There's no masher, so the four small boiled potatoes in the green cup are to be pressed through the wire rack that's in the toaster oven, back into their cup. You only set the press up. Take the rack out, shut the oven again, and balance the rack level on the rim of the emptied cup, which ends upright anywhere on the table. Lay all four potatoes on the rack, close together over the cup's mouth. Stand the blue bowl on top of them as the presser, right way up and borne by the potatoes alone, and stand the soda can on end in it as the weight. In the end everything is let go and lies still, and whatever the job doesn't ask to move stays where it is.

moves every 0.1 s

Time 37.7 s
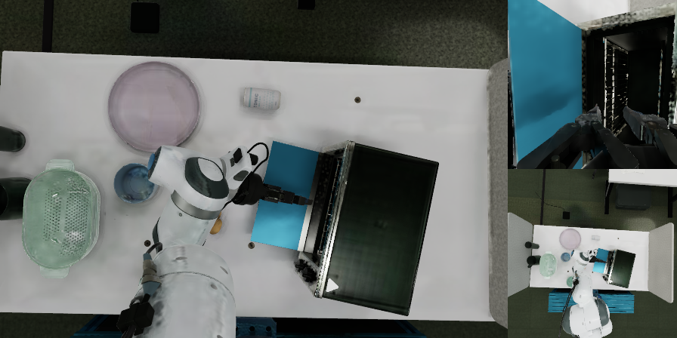C587 R541702238584550480549413488036e492567184

R525514493
R535521490
R529519489
R527519488
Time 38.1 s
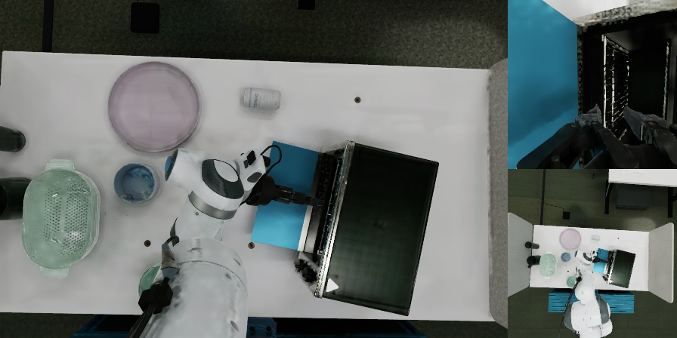C587 R550706237585549480547413489036e493569186

R523517489
R521515490
R519514489
R517512489
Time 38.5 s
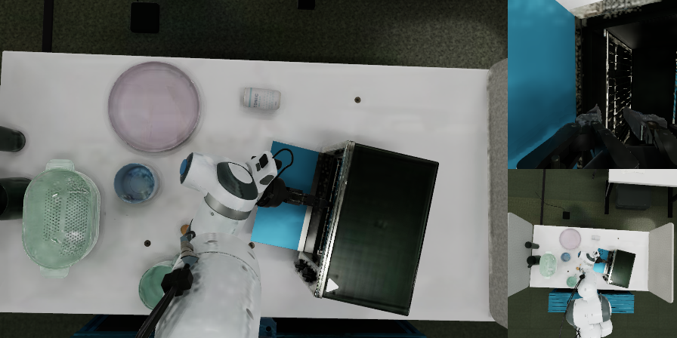C587 R557710236585548480547412489036e495571188

R512510490
R510508491
R508507492
R508507492
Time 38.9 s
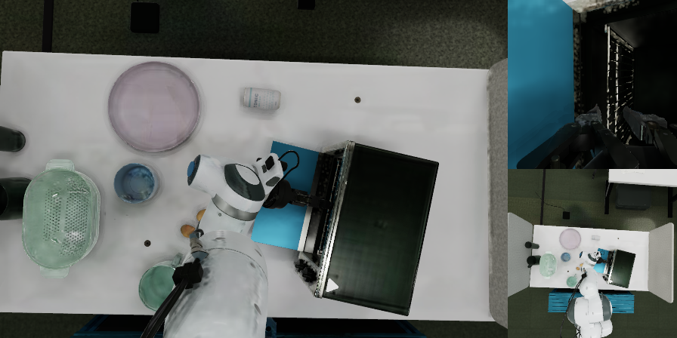C587 R560712235585548480547412489036e496571189

R509508492
R509508491
R508508492
R505506492
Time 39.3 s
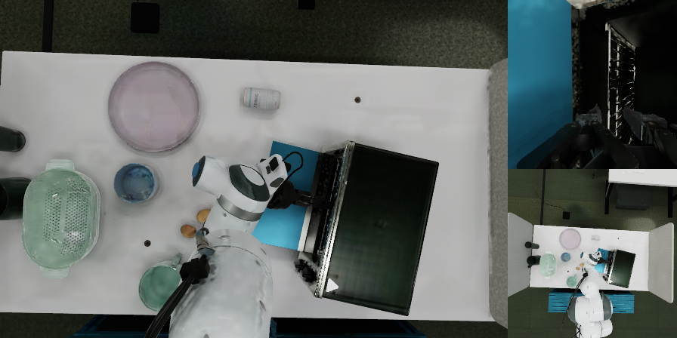C587 R562713235585548480547412489036e496572189

R503505493
R501503493
R501503494
R501503494
R501503494
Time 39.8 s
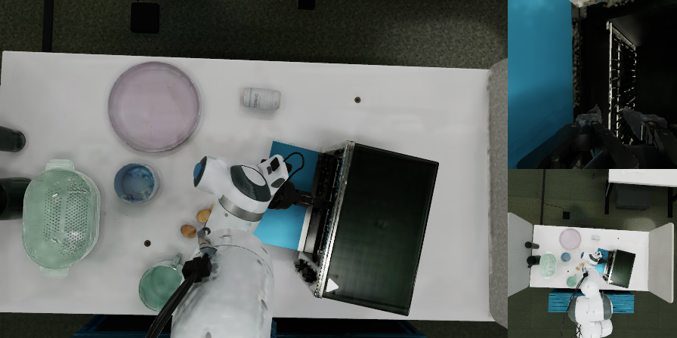C587 R562714234585549480547413489036e497572189

R501502494
R500501495
R498499497
R496499497
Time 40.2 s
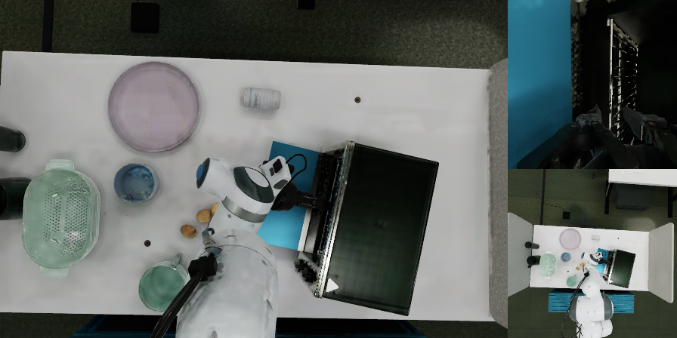C587 R563715234585549480548413489036e498572189

R496499497
R496499497
R497499498
R498499499
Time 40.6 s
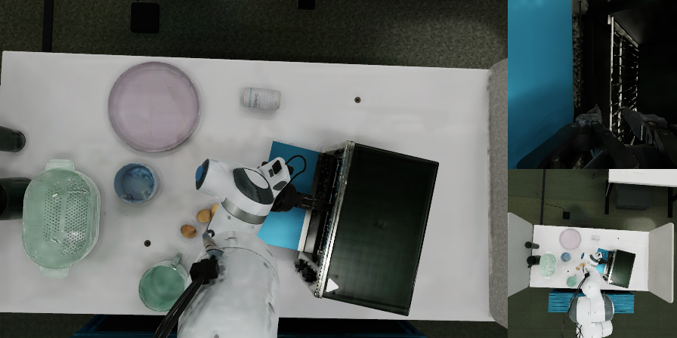C587 R562715233584550480549413489036e498571189

hold
hold
hold
hold
R501499501500500500464
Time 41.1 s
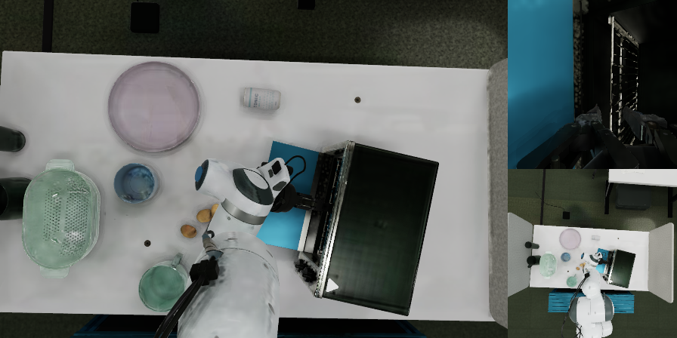C587 R562715233584550480549413489035e498571189

R501499501500500500464
R501499500500500500466
R500499500500500500482
R499503500499500500487
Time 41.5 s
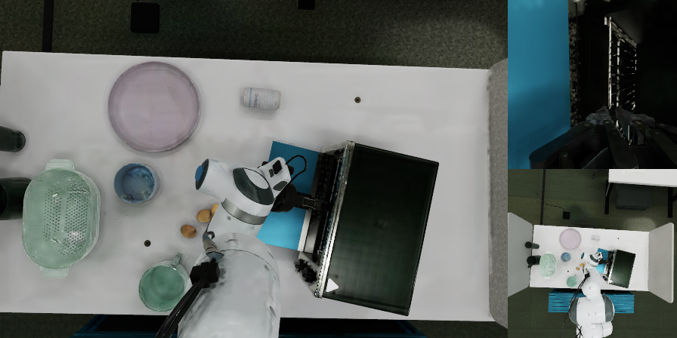C587 R563714233584550480548413488012e498571188

R499503500499500500487
R499503500499500500487
R499503500
R499503500
R499503500
R499503500
R499503500
R499503500
R495495501498500497490
R491487502498500493490
R488478503497500490490
R485471504497501487490
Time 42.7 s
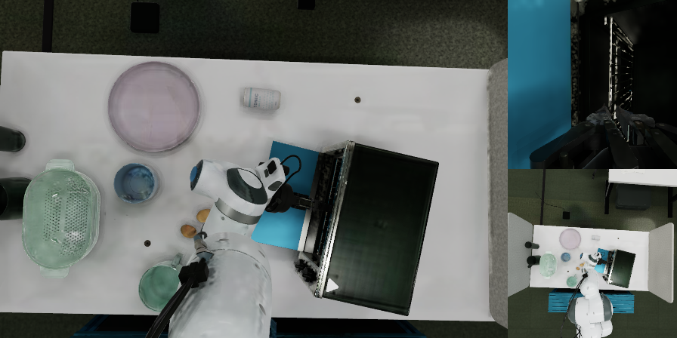C587 R560712233586546480545411490011e496571188

R480468507497501487490
R477468509498501487489
R473470510498501489490
R471471510498501489492
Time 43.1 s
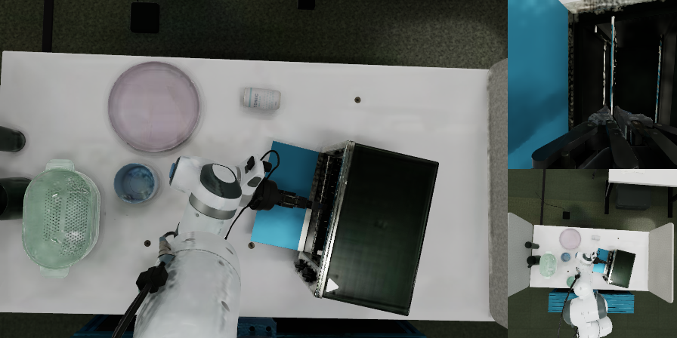C587 R553705234590537480537407493007e490573188

R466473512499502490492
R461475513498502490493
R469479511499502492494
R466484512498501493495
